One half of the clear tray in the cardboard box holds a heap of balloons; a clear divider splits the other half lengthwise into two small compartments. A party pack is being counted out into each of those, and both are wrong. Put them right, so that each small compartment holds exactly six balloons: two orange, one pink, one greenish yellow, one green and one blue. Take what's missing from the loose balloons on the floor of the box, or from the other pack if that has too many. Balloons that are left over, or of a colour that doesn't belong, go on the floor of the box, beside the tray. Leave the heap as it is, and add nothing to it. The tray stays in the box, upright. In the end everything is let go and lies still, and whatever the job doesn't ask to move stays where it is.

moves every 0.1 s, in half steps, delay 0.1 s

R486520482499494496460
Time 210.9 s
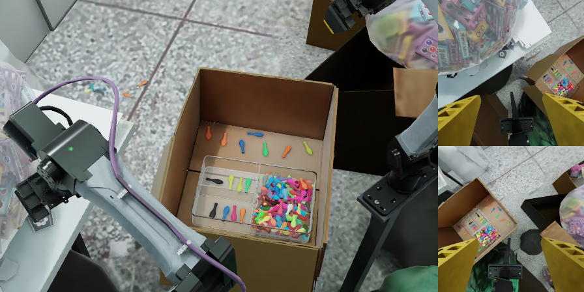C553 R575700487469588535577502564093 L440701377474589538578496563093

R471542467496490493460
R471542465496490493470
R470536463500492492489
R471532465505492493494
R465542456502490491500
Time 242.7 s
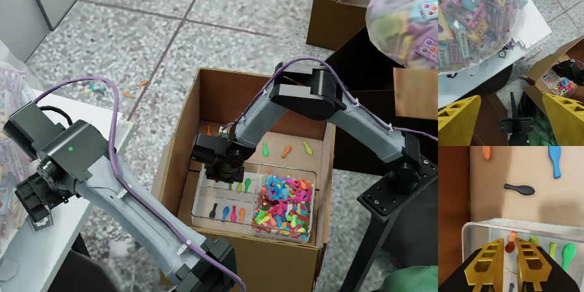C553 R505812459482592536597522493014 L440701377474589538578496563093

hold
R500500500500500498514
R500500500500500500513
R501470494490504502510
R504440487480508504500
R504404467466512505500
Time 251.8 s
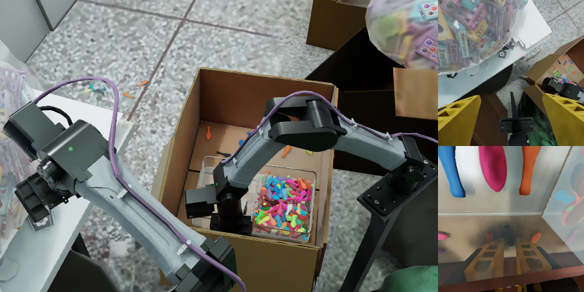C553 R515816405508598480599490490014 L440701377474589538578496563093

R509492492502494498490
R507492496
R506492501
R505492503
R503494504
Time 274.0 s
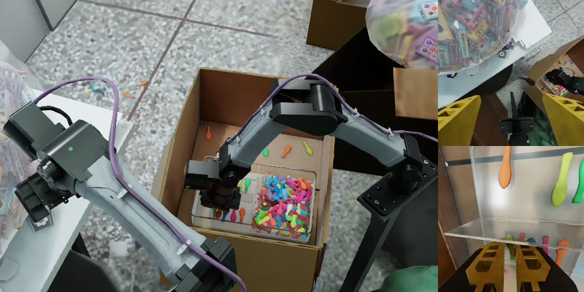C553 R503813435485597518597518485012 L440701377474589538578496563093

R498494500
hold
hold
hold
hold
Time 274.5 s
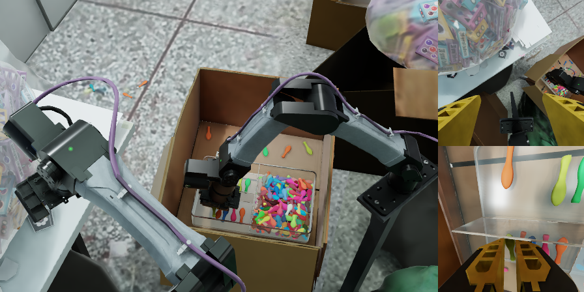C553 R502812435484597518597519485012 L440701377474589538578496563093

hold
R500502500500500500514
R500502500500500500511
R504472497494498499509
R509444492487498496500
R531420471476496492500
R554410453469496490500
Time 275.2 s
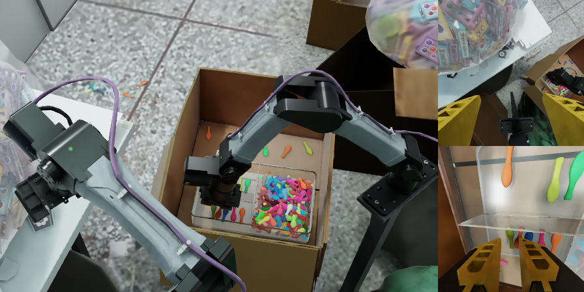C553 R503807433484598515597518485023 L440701377474589538578496563093

R578442442469496486513
R592476437470496483513
R591502435472496483507
R587510432471498485500
R577504434471500489500
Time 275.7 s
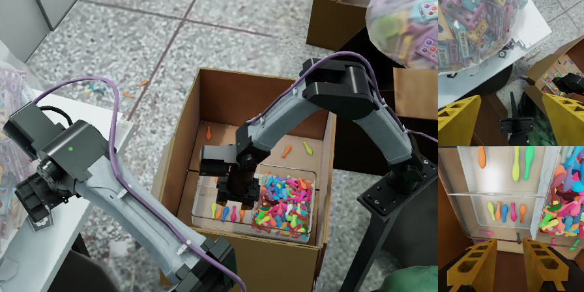C553 R516797424490600499599510486035 L440701377474589538578496563093

R567498436472502493500
R561498435471502496500
R556500432471502498500
R554502432471502499500
R546518432478502502500
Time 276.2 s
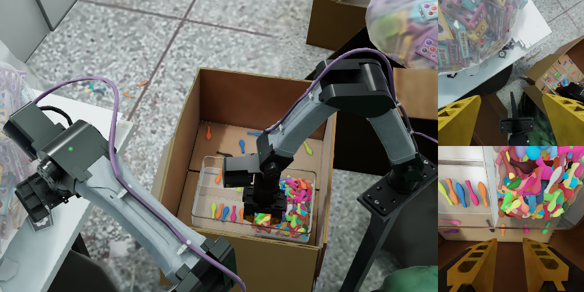C553 R533797412499599485599499487035 L440701377474589538578496563093

R538534433484504503500
R529544439489504504500
R513552453491506506500
R500556467493508505500
R496560478493508504500
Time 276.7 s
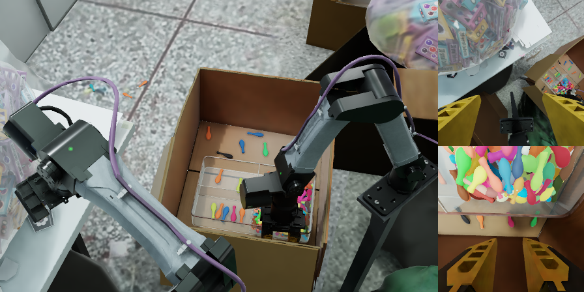C553 R541801401498598479599499489035 L440701377474589538578496563093

R501556484494506501500
R503550485496504499500
R503544485496504499500
R504540489495504497500
R502538491495504497500
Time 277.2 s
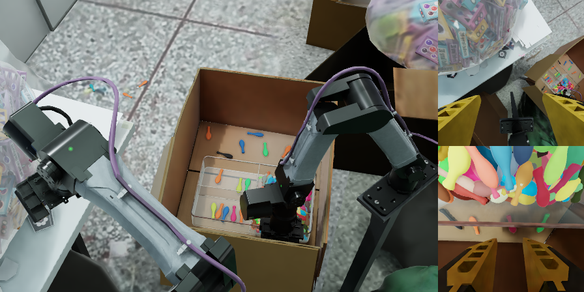C553 R541808399496597478599501487035 L440701377474589538578496563093

R502538491
R502538489
R500532490
R498526490
R496520493
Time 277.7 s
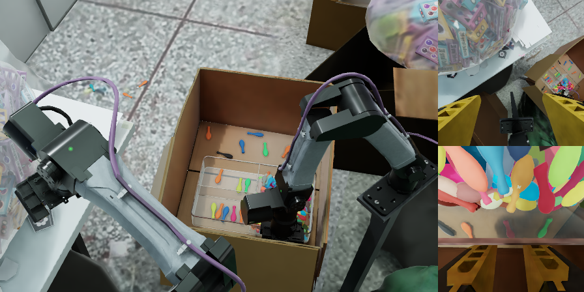C553 R542811399497598478599500487035 L440701377474589538578496563093

R498520492
R498520492
R498520492
R501516494
R499508494
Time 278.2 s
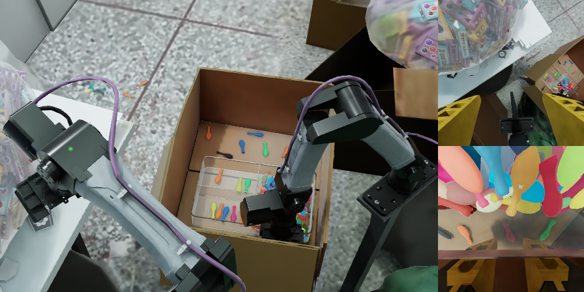C553 R542813398498597477599499486035 L440701377474589538578496563093

R497502496
hold
hold
hold
hold
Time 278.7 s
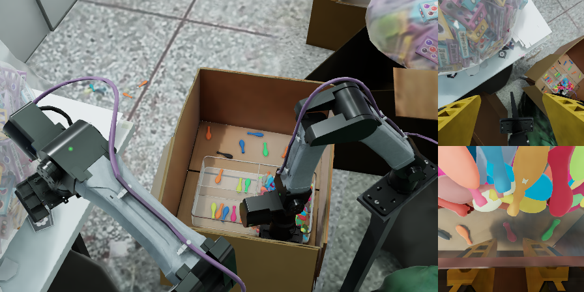C553 R541814397497597476599500486035 L440701377474589538578496563093

R501508504
R501514506
R501520506
R499522506
R497514505
R498514502
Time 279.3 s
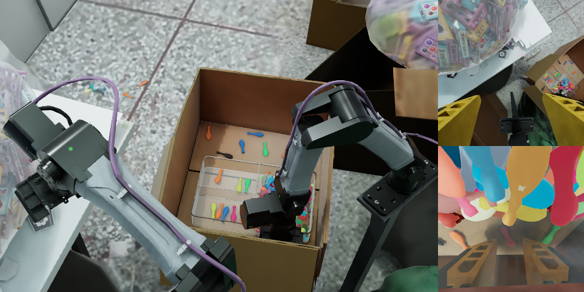C553 R542816398498597476599498486035 L440701377474589538578496563093

R501514504
R499514504
R499514504
R499514504
R499514504500500502464
R499514504500500502464
R509514506502498498486
R514512508504498497489
R514512508503498495489
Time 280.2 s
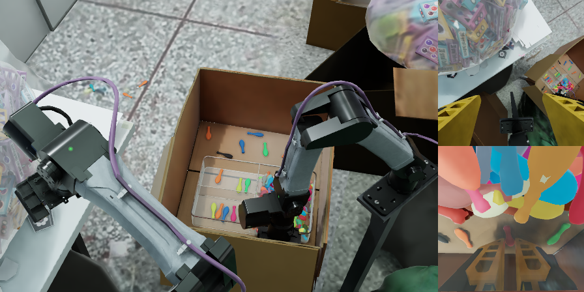C553 R540816397496597475599501485012 L440701377474589538578496563093

R514512508503500495489
R513482516
R515452524
R517408533
R516364542
R506348560
R508356574505498495490
R509404586508498488490
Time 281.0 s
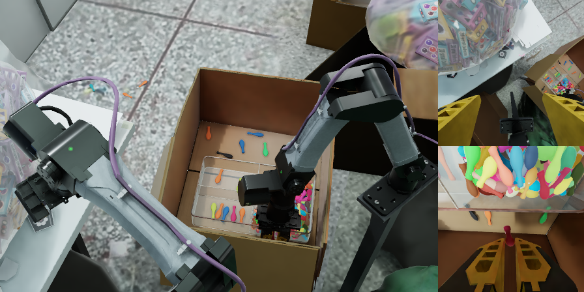C553 R537798402492597475599504484012 L440701377474589538578496563093

R501436587508496486490
R493456587506494489490
R501468565506492491490
R498482564504492491490
R497492568506492489490
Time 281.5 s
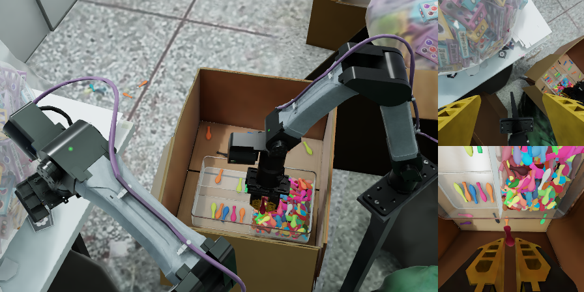C553 R531787417492597477598504482012 L440701377474589538578496563093

R484496583506494491490
R489492569505496493490
R489490567505494493490
R489492569505494493490
R479492582505494493490
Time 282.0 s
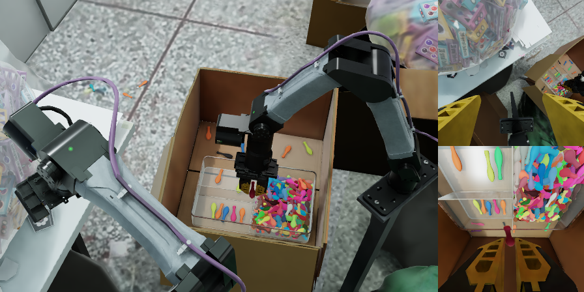C553 R525787429494597478598502482012 L440701377474589538578496563093

R491492569505496493490
R491496567506496491490
R491504569506494491490
R483510581506496491490
R497506568506496491490
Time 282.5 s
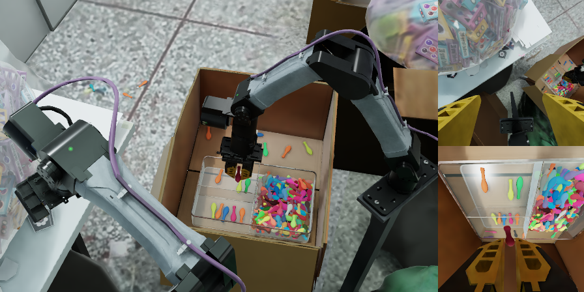C553 R516789443493597478598503482012 L440701377474589538578496563093

R506526550506496491490
R510548533506496489490
R508568529506496491490
R504554530507498495490
R498542529508498500490
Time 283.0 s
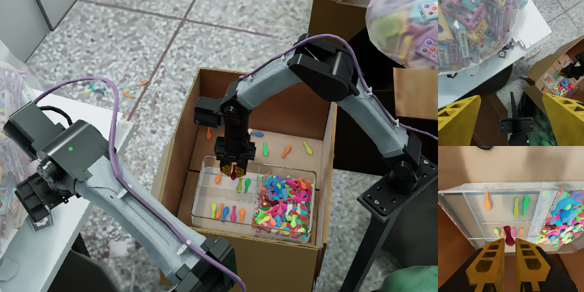C553 R516798447498598478598498483012 L440701377474589538578496563093

R489534529509498504490
R489536527509498504490
R494536524509498502490
R496528521509498502490
R496512521509500502490
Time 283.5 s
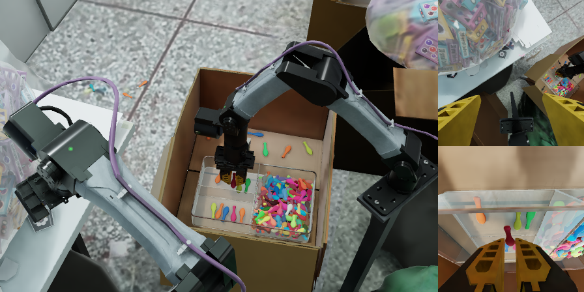C553 R515808448498598478599498483012 L440701377474589538578496563093

R496508521509500502490
R500508518508500500490
R501514518506498499490
R505516515506498499490
R503514516506498499490
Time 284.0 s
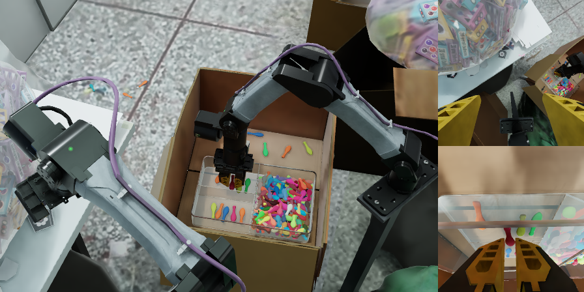C553 R515812448498598479599499483012 L440701377474589538578496563093

R501510516506500501490
R501506516506500501490
R501502516506500501490
R503498516506498499490
R505498515506498497490
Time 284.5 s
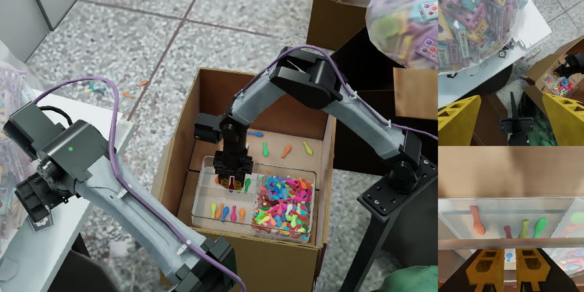C553 R514813449496598479599500483012 L440701377474589538578496563093

R507498515506500497490
R507498515506500497490
R507496513506500497490
R506496511
R504496509
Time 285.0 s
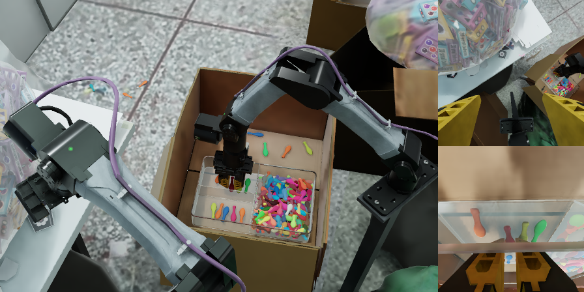C553 R514814450497598481599500483012 L440701377474589538578496563093

R503496506
R503494504
R502496500
R502496498
R500496498
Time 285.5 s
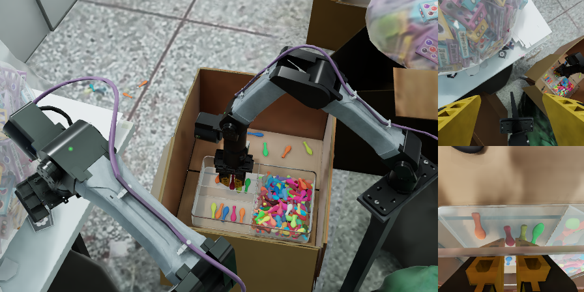C553 R515814450498598482599499483012 L440701377474589538578496563093

R500496498
hold
hold
hold
hold
R498496500
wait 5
R498498500500500502514
R498498500500500502511
R501466504510500498509
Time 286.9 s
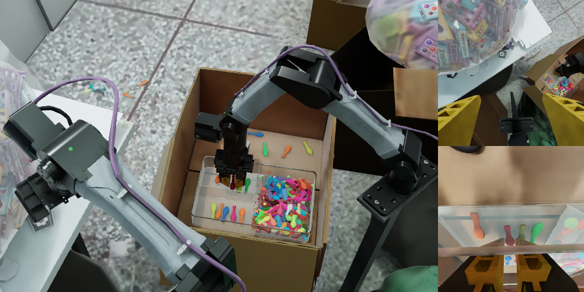C553 R515813450498598482599499483018 L440701377474589538578496563093

R502436508518502497500
R531408522531504492500
R560396537539508490500
R589430538540508486513
R598468540538508484513
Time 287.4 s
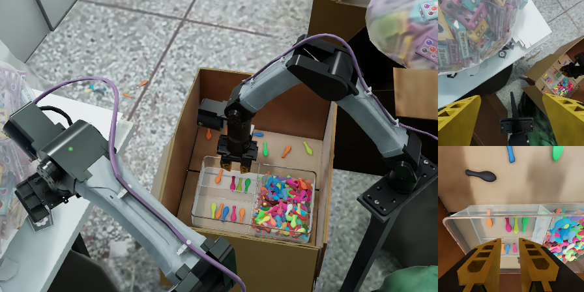C553 R520797456498600497598501481029 L440701377474589538578496563093

R598496542535508483507
R566504536527506491500
R552500547530506498500
R550496556533506502500
R564498559537506501500
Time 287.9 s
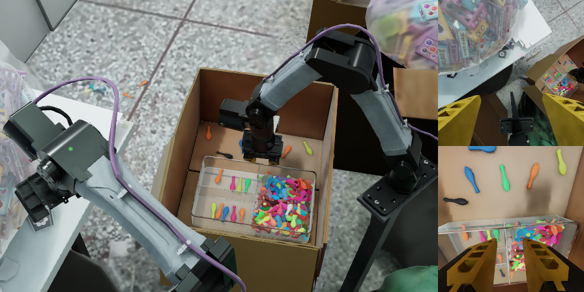C553 R537797460509599511597493478035 L440701377474589538578496563093

R545498550529504502500
R535514554531502502500
R528528562535502503500
R539540566537502501500
R531534555531502500500
